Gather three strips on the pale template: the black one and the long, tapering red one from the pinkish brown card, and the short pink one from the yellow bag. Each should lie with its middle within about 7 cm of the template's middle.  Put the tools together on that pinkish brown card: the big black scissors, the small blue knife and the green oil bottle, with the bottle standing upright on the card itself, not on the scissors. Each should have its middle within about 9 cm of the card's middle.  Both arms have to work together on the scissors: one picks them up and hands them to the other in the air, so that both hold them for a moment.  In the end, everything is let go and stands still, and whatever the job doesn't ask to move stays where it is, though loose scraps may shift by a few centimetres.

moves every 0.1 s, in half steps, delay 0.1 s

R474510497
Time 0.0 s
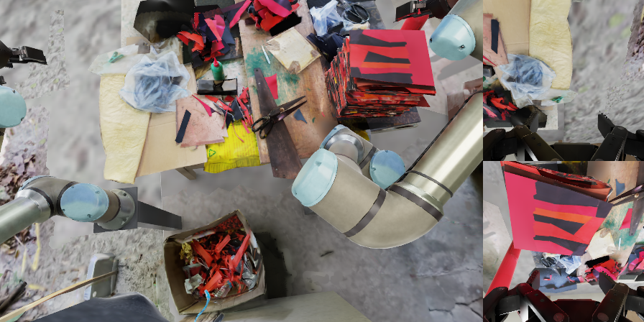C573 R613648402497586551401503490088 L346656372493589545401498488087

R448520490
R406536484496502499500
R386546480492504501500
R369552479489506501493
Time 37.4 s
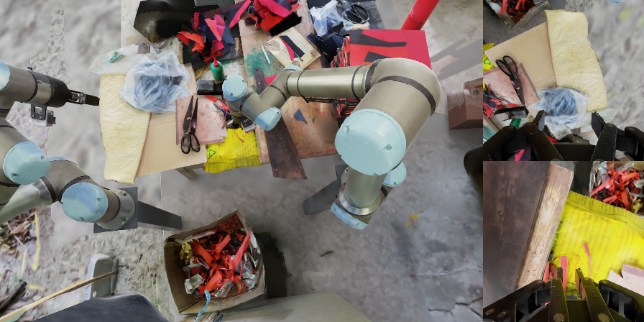C573 R497755366508600503410509458021 L375681357508593536402500521071

R504524501
R503512500
hold
hold
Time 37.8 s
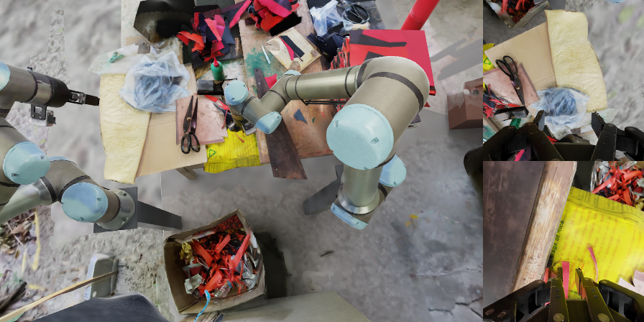C573 R498760366509600503410509458021 L375681357508593536402500521071

R502502501
R503504500500498500500
R503506500
R503506500
R503506500502498501500
R504506501
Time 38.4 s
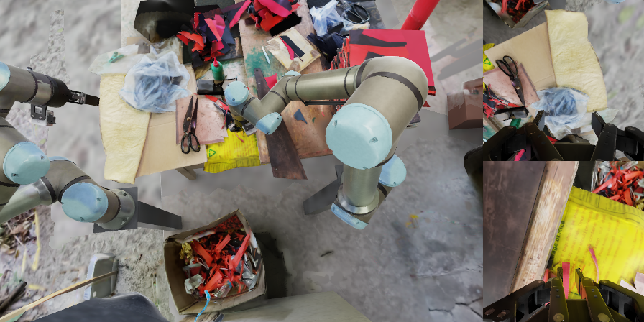C573 R498761366508600504410509457021 L375681357508593536402500521071

R504506501
R503504500500498500500
R504506498
R503506500
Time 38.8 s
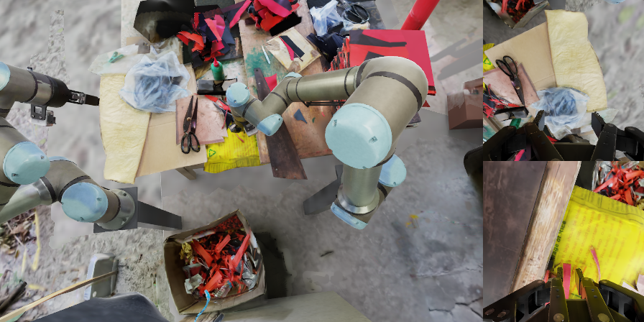C573 R498762366508600504411509456021 L375681357508593536402500521071

R502506501
R502504501
R502504501
R500506500
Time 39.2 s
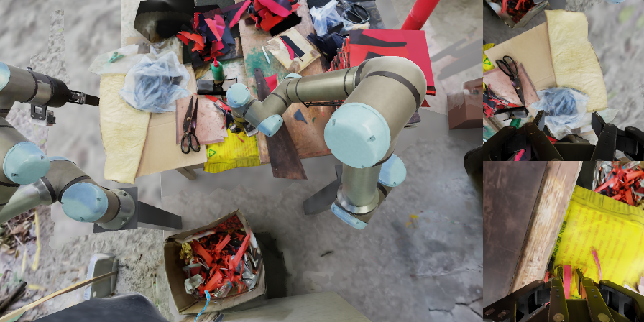C573 R499763366508600504411509456021 L375681357508593536402500521071

R500506500
R500506500
R502504501
R503506500
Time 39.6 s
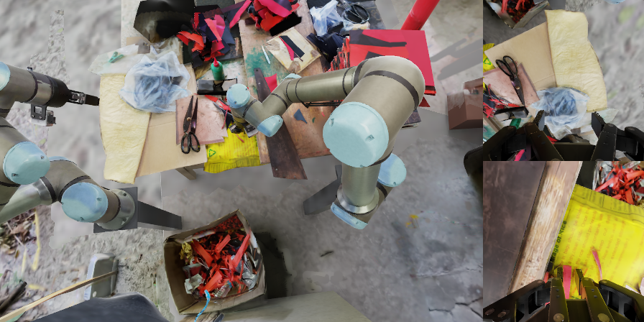C573 R499764366508600504411509456021 L375681357508593536402500521071

R503506500
R502506501
R500506500
R502506501
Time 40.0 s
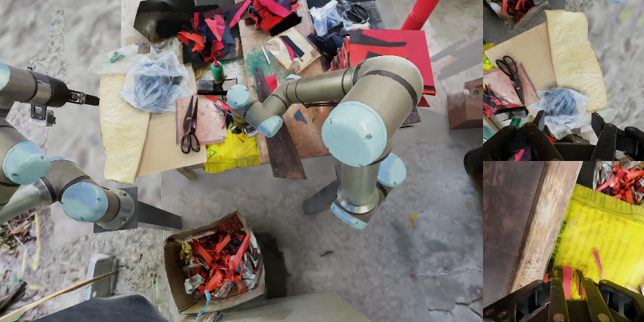C573 R499765366508600504411509456021 L375681357508593536402500521071

R500500500
R500500500
R500498500
hold
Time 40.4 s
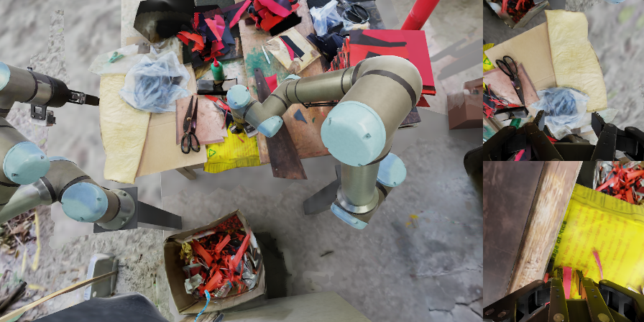C573 R499765366508600504411509456021 L375681357508593536402500521071

hold
R500498500500500500479
R500498500500500500479
R500498500500500500480
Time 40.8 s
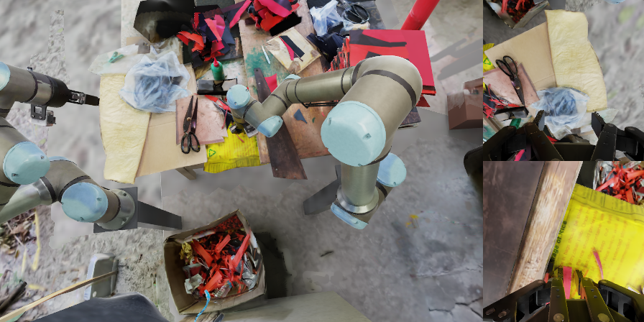C573 R499765366508600504411509456016 L375681357508593536402500521071

R500498500500500500490
R500498500500500500490
R500498500500500500490
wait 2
R496480489
